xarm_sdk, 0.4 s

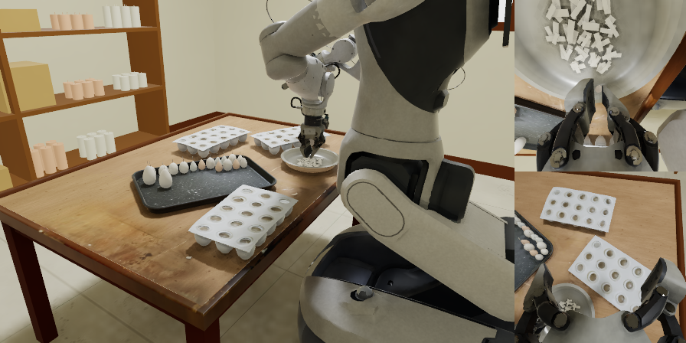R 462 -238 250, 83 13 -54, 16 -99 0, 126. L 285 -88 55, 1 0 -100, -100 -8 -1, 8. Camera -212 1019 509, 50 -77 -39, -84 -54 0
right.set_servo_cartesian([462.5, -237.7, 250.0, 179.7, -57.1, 9.3])
right.set_gripper_position(850)
left.set_servo_cartesian([284.6, -88.0, 54.9, -179.4, 0.2, -85.2])
left.set_gripper_position(52)

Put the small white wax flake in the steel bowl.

left.set_servo_cartesian([286.3, -96.1, 41.6, -179.6, 0.0, -85.3])
left.set_gripper_position(5)
